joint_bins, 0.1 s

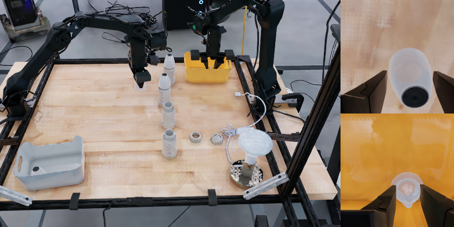R joints -53 101 60 -50 0 37, 236 -288 43, -2 0 -100, 2 -100 0, 22. L joints 18 139 122 -75 0 2, 129 14 63, -2 2 -100, -96 -27 1, 42. Camera -873 -73 813, 74 -3 -68, -3 -100 1

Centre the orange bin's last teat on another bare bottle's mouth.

128 128 128 128 128 128 49 128 128 120 136 128 130 0
